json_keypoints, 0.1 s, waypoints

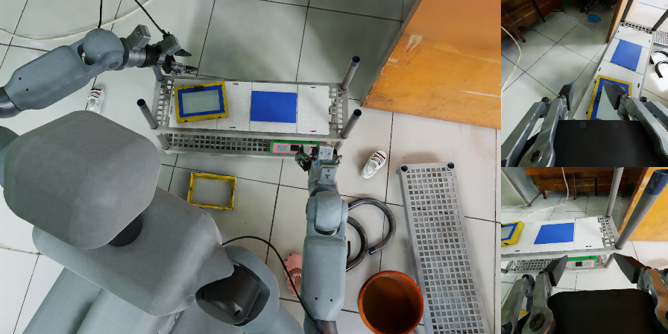R 466 -229 345, 72 31 -62, 40 -92 0, 85. L 521 224 391, 57 -44 -70, -62 -78 -1, 52. Camera 1 -248 1521, 26 13 -96, 46 -89 0
{"right": {"points": [380.3, -267.0, 419.4, 445.3, -181.3, 344.5, 487.4, -277.6, 344.7]}, "left": {"points": [453.3, 276.8, 474.7, 499.0, 195.7, 390.8, 543.8, 251.9, 391.7]}}

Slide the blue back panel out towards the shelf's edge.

{"right": {"points": [421.4, -213.0, 411.1, 485.7, -130.1, 334.7, 525.9, -220.3, 334.5]}, "left": {"points": [422.9, 284.0, 426.8, 469.1, 209.4, 341.2, 502.0, 246.1, 341.3]}}
